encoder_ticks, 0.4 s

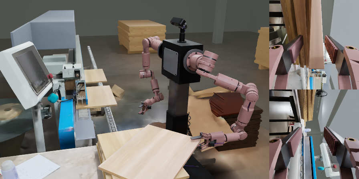R joints -94 93 21 -50 -141 64 61, 259 -60 66, 69 72 11, -8 -7 99, 44. L joints -25 -73 114 -80 -31 -87 -79, 183 585 128, 99 -11 0, 0 0 100, 43. Camera 935 1679 923, -32 -88 -34, -94 34 0
973,3101,2291,1478,445,2780,2745,44,1765,1218,3345,1140,1693,1059,1151,43

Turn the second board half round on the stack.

973,3101,2291,1478,445,2780,2745,45,1795,1103,3363,1040,1666,1106,1257,45
